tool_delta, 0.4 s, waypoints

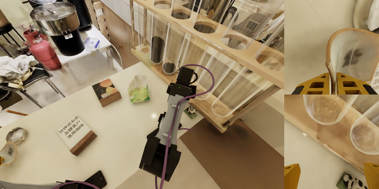R 220 574 421, 38 72 58, 92 -24 -30, 75. L -632 646 85, 16 88 45, 28 -47 84, 4. Camera 705, 0 83 56, 100 0 0

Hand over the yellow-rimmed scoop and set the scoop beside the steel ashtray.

R438538516489482548501 L498496500502498502496
